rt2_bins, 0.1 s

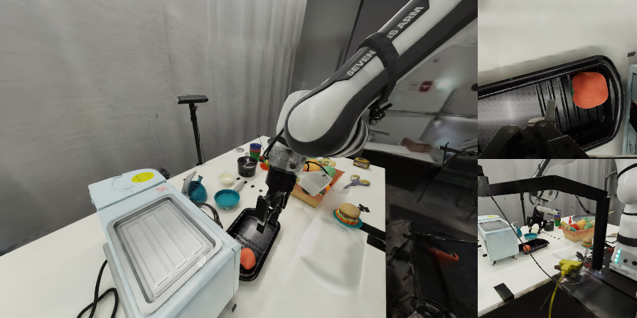R 541 193 142, -2 34 -94, 6 94 34, 66. Camera 422 469 500, 56 -69 -47, -77 -64 2

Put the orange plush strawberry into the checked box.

0 129 130 122 128 128 128 63
